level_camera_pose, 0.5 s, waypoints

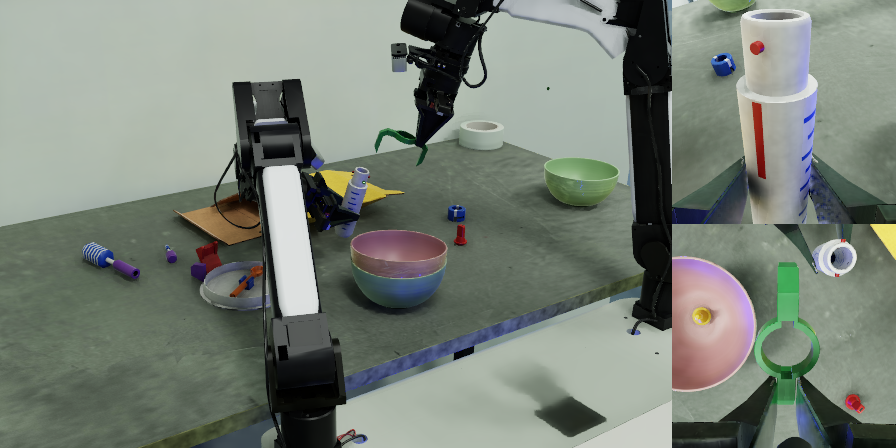R 133 359 1212, -29 96 7, 5 -6 100, 10. L 24 506 1277, 84 40 35, 30 20 -93, 33. Camera 592, 0 38 92, 100 0 0
R533590553471596507505494600010 L506626569584540535530520407033

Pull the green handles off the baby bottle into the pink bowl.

R530608533488599496511505599000 L506626569585540535529520406000
